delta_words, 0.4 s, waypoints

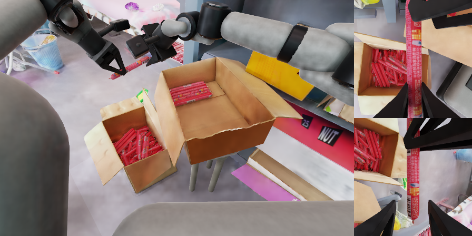R -100 265 514, -61 73 31, -54 -67 52, 39. L -172 287 478, 47 87 16, 59 -17 -79, 14. Base. Camera 864, 0 72 69, 100 0 0

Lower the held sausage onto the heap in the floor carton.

R right 43 up 20 near 12 tipnear 5 cw 4 tipright 1 open 2 L left 3 down 19 near 5 tipaway 2 ccw 6 tipright 2 close 14
